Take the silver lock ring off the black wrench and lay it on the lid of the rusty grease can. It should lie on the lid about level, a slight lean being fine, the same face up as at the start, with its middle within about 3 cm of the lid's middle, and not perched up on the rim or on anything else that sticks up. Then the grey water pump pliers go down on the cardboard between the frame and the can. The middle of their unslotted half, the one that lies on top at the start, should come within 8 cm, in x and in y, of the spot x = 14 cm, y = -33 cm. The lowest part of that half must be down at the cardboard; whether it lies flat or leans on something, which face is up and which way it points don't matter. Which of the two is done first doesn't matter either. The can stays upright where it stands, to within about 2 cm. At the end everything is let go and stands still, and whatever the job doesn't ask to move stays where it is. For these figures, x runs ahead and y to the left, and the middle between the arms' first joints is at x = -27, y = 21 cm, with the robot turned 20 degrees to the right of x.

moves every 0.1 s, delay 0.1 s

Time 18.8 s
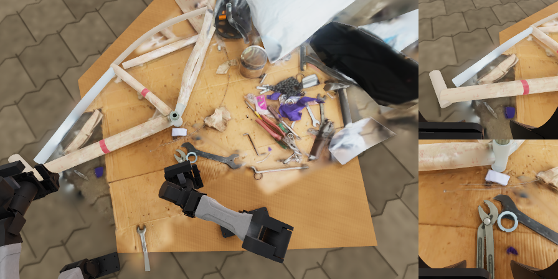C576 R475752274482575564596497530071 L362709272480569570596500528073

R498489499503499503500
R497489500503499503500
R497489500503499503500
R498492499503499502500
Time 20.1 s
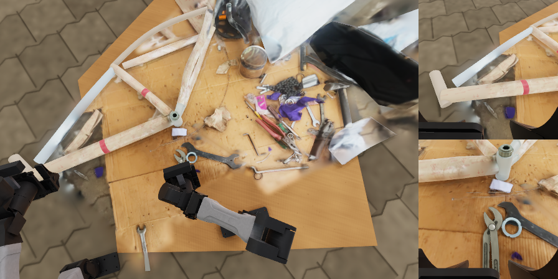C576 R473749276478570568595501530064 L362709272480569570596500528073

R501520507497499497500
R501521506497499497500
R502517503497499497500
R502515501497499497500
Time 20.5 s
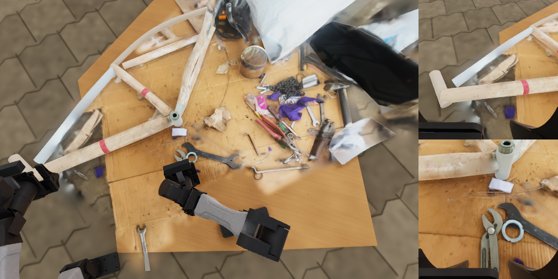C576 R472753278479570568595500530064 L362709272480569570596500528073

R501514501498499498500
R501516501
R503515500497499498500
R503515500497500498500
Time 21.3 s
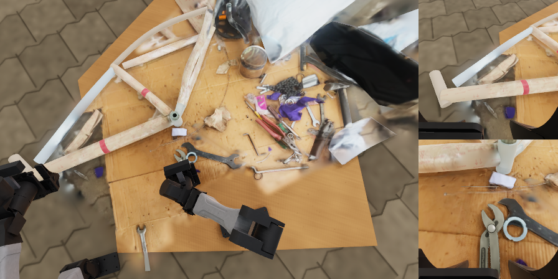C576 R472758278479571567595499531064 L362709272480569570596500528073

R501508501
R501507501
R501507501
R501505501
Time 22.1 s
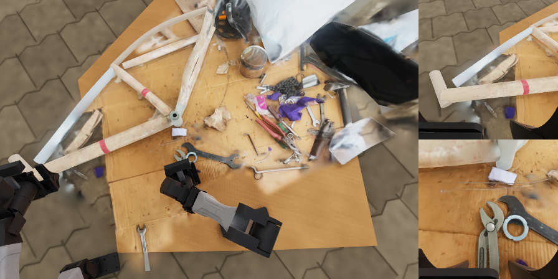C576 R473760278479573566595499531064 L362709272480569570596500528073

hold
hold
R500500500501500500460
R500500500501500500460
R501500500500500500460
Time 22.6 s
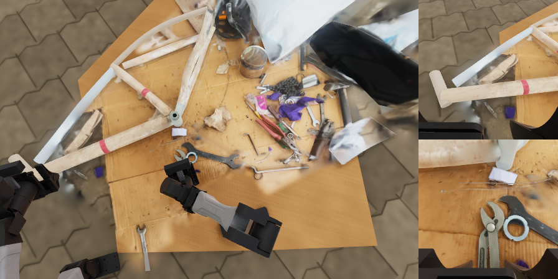C576 R473760279479572566595499531042 L362709272480569570596500528073

R501500499500500500468
R501500499500500499469
R501500500500500500469
R501488500
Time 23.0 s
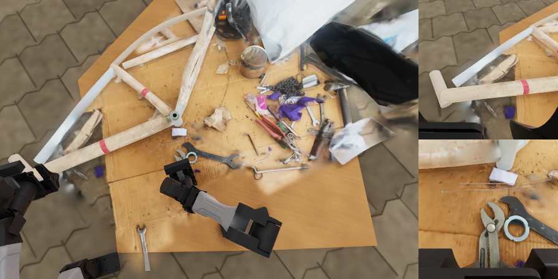C576 R472760279479572566595499531032 L362709272480569570596500528073

R501476499
R499461500
R490446505503500505490
R480449510505500509490
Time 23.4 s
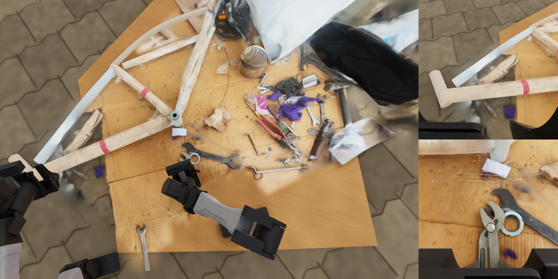C576 R478758276486577562594491532032 L362709272480569570596500528073

R476457512507500512490
R481470510505500509490
R487477507504501507490
R487478507504501507490
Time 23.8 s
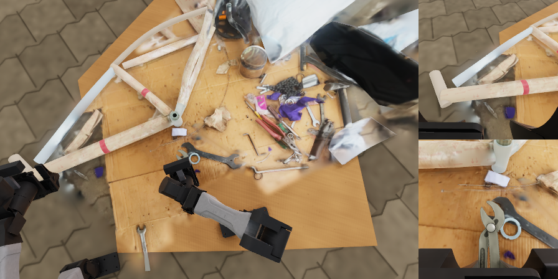C576 R476752277484576563595494532032 L362709272480569570596500528073

R486477508505501507490
R487479507504501507490
R491484506503501505490
R496492503502501502490
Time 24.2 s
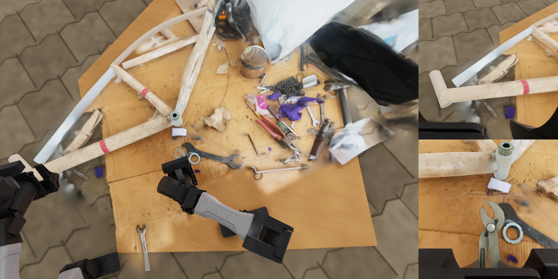C576 R473748278480574565595498532032 L362709272480569570596500528073

R500498501
hold
hold
hold
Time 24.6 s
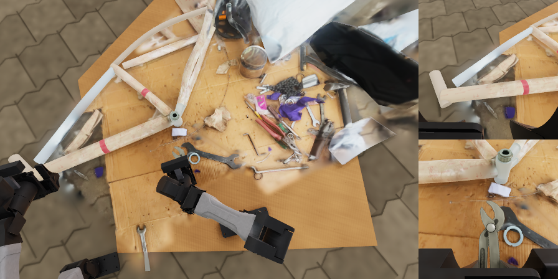C576 R473746279480572566595498531032 L362709272480569570596500528073

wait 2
R503500510500503500490
R506499520500506500490
R509498533500509500490
R511500540500511500490
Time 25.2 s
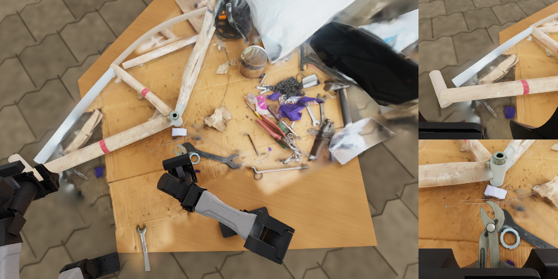C576 R474745282482572567596499526032 L362709272480569570596500528073

R511503539499510499490
R511505538498509498490
R509505539498509498490
R508504539498509499490
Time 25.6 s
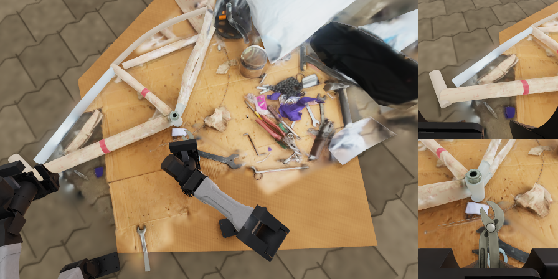C576 R479744296493571570599499511032 L362709272480569570596500528073

R509504539498509499490
R510505539498510499490
R510506539497509499490
R511507539497510499490
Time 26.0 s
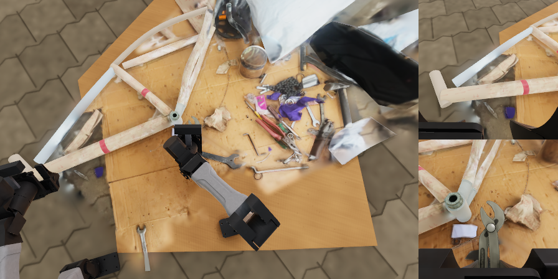C576 R482742310502571571600499497032 L362709272480569570596500528073

R512508539497510499490
R511508538497510499490
R512509538497511500490
R512509539498512500490
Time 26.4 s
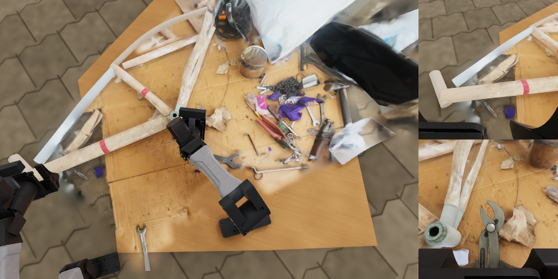C576 R486742323511571569599499485032 L362709272480569570596500528073

R513509539498513500490
R514510540498513500490
R514510541499513500490
R514511540499513500490
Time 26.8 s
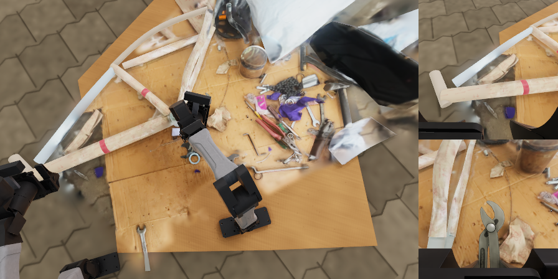C576 R490742336520572566596499472032 L362709272480569570596500528073

R515512540499514499490
R515513541499514499490
R514513541499514500490
R515515541499514500490
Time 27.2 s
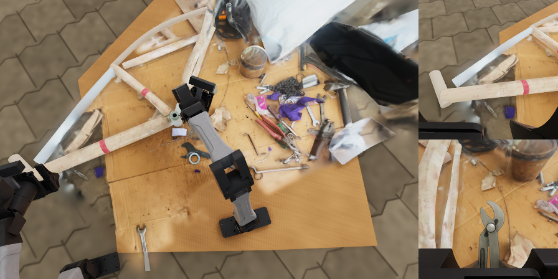C576 R494742350529572563591498459032 L362709272480569570596500528073

R516516541500514500490
R515518540500514500490
R513526531499512499490
R511531523499509500490
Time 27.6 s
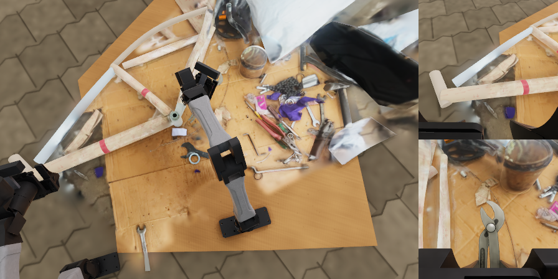C576 R498744363538572558585499447032 L362709272480569570596500528073

R508529512499506499490
R506530504498503499490
R504528502
R504528501
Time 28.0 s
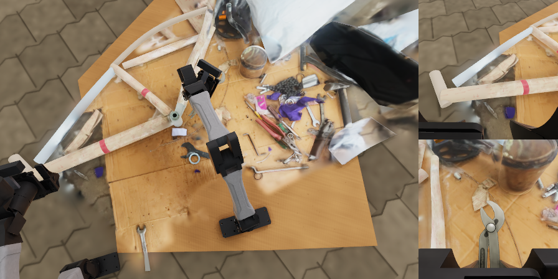C576 R499749368540571557582500442032 L362709272480569570596500528073

R506531496496502498490
R507536493494502497490
R507537492494501497490
R507537492494501498490
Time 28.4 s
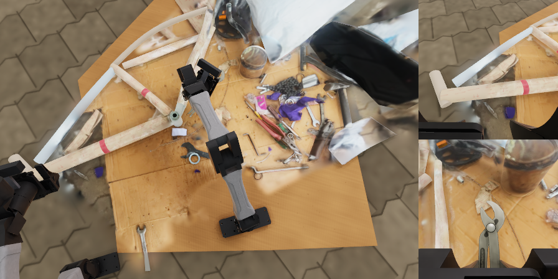C576 R499750369540570559581502442032 L362709272480569570596500528073

R507536492494501498490
R506535493494501498490
R506534493495501498490
R507532492494501498490
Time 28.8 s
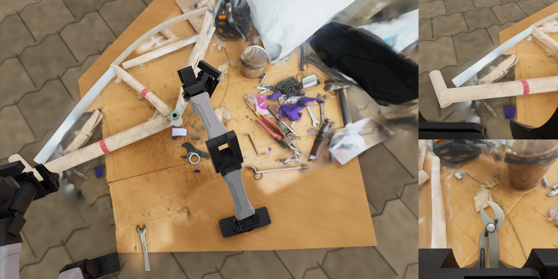C576 R499753369540570559581502442032 L362709272480569570596500528073

R507530492494501498490
R507527492494501498490
R507527492494500498490
R507527492494500498490
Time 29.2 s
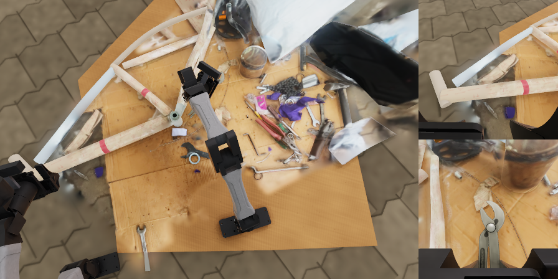C576 R499754369540570558581502441032 L362709272480569570596500528073

R506524493495500498490
R504516495496500499490
R501506499
hold
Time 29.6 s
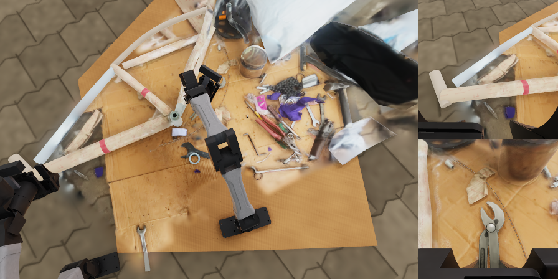C576 R500760367542572555581498441032 L362709272480569570596500528073

hold
R500501500500500500529
R500501500500500500529
R500501500500500499528
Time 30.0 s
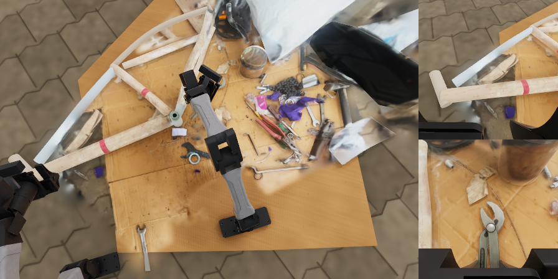C576 R500760368542572555580498441042 L362709272480569570596500528073

R500501499499500500507
hold
R499501499
R499501499
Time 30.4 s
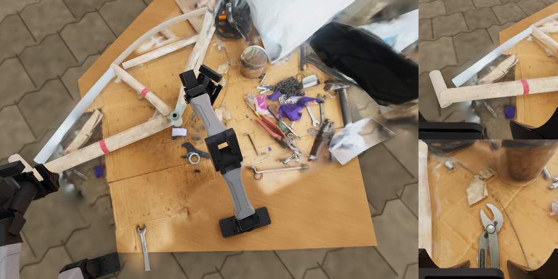C576 R500760368542572555580498440060 L362709272480569570596500528073

hold
hold
R499490500
R498480501
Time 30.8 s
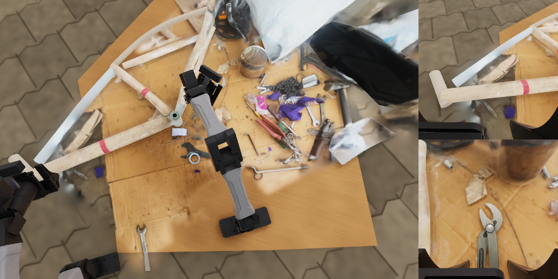C576 R501760367543572554580497440060 L362709272480569570596500528073

R497467502
R496457504503499501500
R495462490504494501500
R492469478505490501500
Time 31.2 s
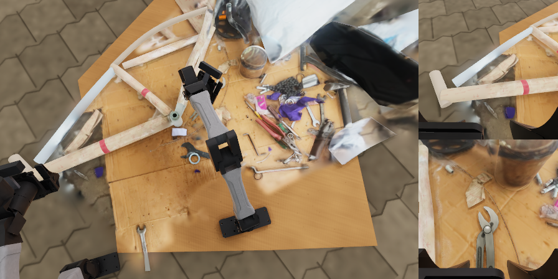C576 R501753367543573553580496441060 L362709272480569570596500528073

R492473462504486500506
R490472457504484500506
R485474454504481499507
R483478453504480499500
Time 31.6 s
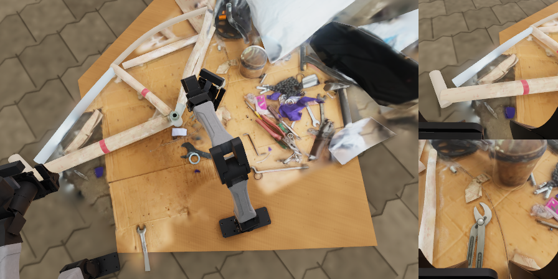C576 R502749357538570560586498449065 L362709272480569570596500528073

R485483452503479498500
R487486452503478498500
R487488452503477498500
R487490452503476498500
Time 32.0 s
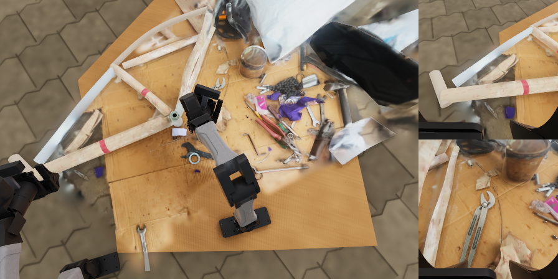C576 R499747343526567569594499466066 L362709272480569570596500528073

R487491452504475498505
R487493452504475498505
R487494451503475497500
R487496451504475497500
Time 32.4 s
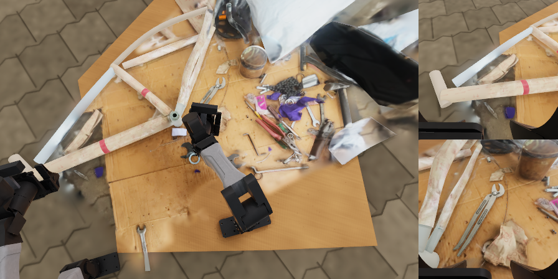C576 R496746329511564576599498487070 L362709272480569570596500528073

R487497452504475498500
R488499452504475498500
R488501453504476498500
R488502452504476498500
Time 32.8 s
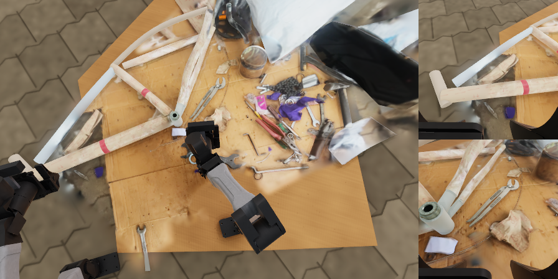C576 R494746315494560580599496510070 L362709272480569570596500528073

R488505452504477498500
R489505455504479498500
R492504467503484498500
R493503473503486499500
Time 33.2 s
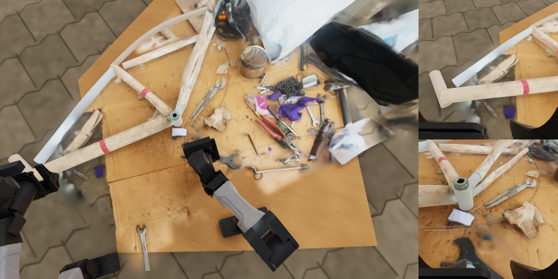C576 R491748302479558579595493530070 L362709272480569570596500528073

R494502475503487500500
R494503474503488500500
R494503477503489500500
R495502482503491500500
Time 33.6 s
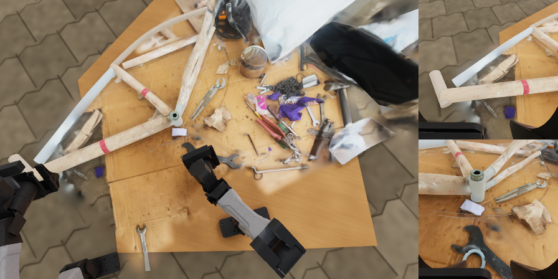C576 R490749296472557577591491540070 L362709272480569570596500528073

R497502484502493500500
R497502485502493501500
R497502485502493501500
R497502485502493501500
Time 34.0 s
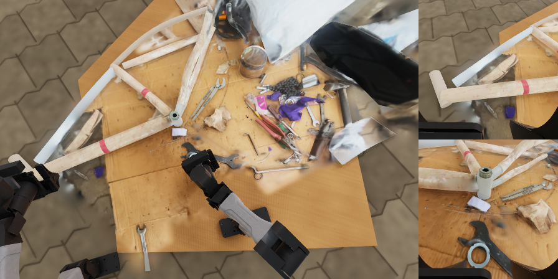C576 R489750292468556576589490544070 L362709272480569570596500528073

R496502485502493500500
R496501487501494501500
R498501490501495501500
R499501492501497501500
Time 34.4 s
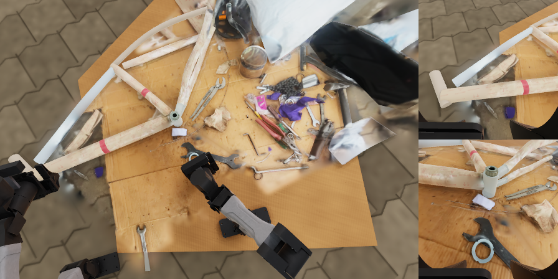C576 R488750290465556576587490548070 L362709272480569570596500528073

R499502493501497501500
R499502493501497501500
R499502493501497501500
R499501494
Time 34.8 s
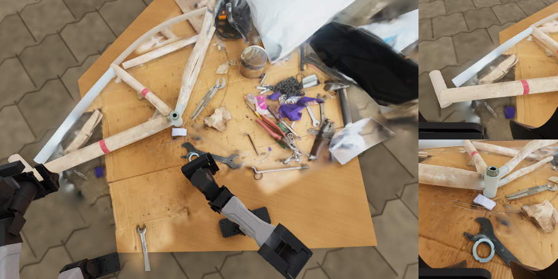C576 R488750289464555575587490549070 L362709272480569570596500528073

R499499497
hold
hold
hold
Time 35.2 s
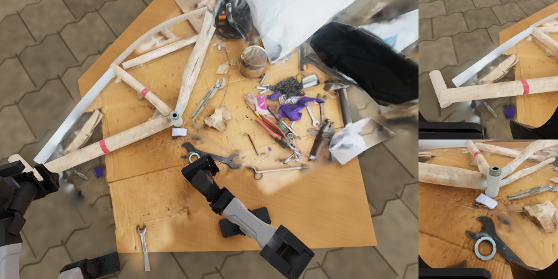C576 R488750288463554575586490550070 L362709272480569570596500528073

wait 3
R496502508
R492505515
R490510520
R490509522
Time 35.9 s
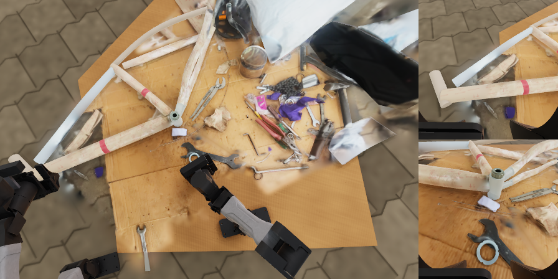C576 R486752290461554575585490551070 L362709272480569570596500528073

R489502523
R491502518
R494504513
R497507510
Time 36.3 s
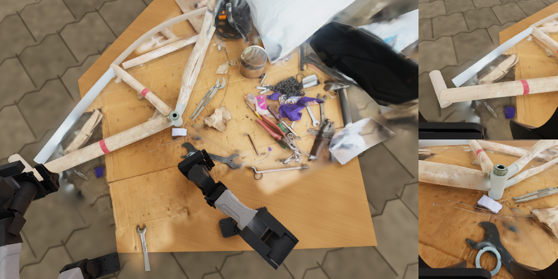C576 R483755294461554574585490552070 L362709272480569570596500528073

R499507509
R501509507
R503508506
R504510505
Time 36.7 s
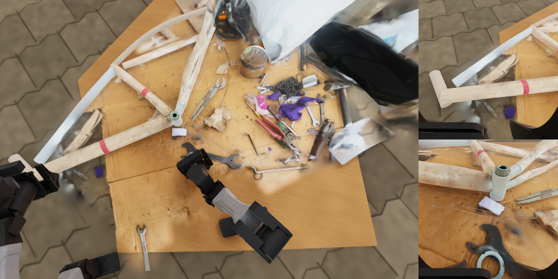C576 R482757295460553575585491552070 L362709272480569570596500528073

R505512504498502499500
R506512502497502498500
R507510501497502498500
R506507502498502498500
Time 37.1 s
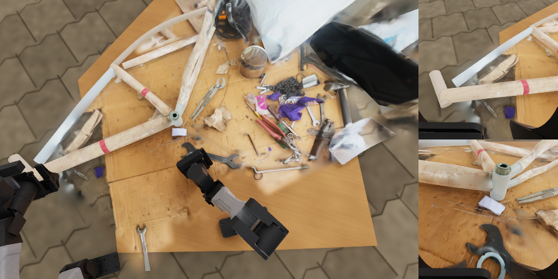C576 R481758296460553575585491552070 L362709272480569570596500528073

R506507502498502498500
R506507502498502498500
R506507502498502498500
R505505502
R503503501
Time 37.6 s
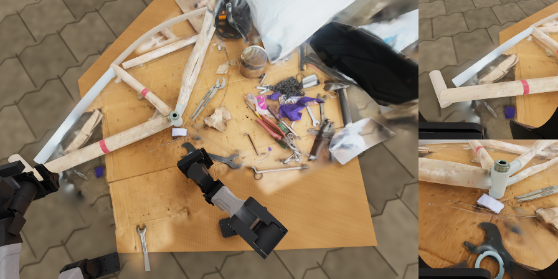C576 R482759296461554575585491551070 L362709272480569570596500528073

hold
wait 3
R500499500
hold
R500499501500500500460
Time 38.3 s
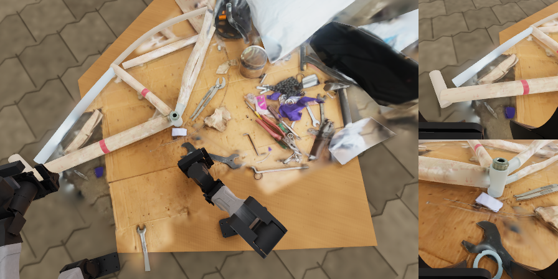C576 R483760296462555575586490551070 L362709272480569570596500528073

R500499500500500500460
R501498502501501500460
R502497503501502500460
R502497503501502500460
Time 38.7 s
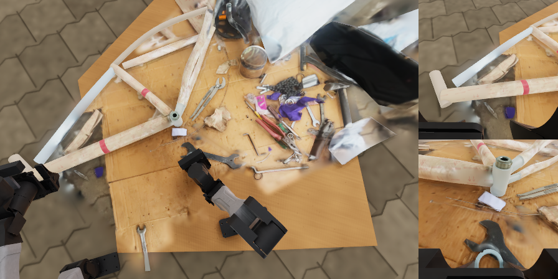C576 R482760295460555573585492553044 L362709272480569570596500528073

R501497503501502500460
R501486503
R501476502
R499462503503501502490
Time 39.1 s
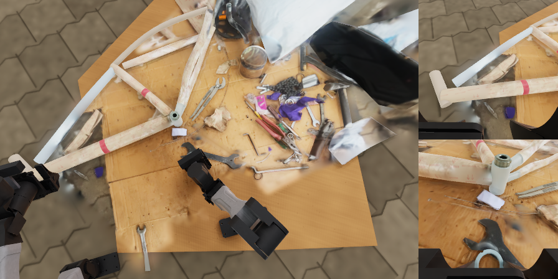C576 R484760294463558572585490552044 L362709272480569570596500528073

R492450507504499505490
R487456509505499507490
R486469509506498507490
R489486504503498504490
